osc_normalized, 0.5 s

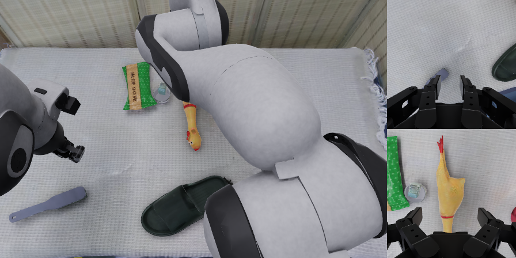R 689 -17 157, 0 0 -100, 10 -99 0, 85. L 396 254 249, 0 0 -100, -32 -95 0, 30. Camera 208 -28 863, 38 0 -92, 1 -100 1

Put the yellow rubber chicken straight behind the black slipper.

done
